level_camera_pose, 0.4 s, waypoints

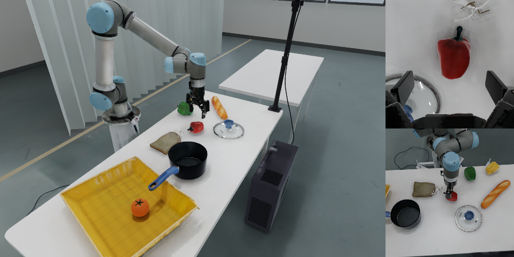R 24 653 1144, 0 100 0, -68 0 73, 89. Camera 763, 0 54 84, 100 0 0
R506663536500600500432500573089

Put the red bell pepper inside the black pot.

R506667536500600500434500576089
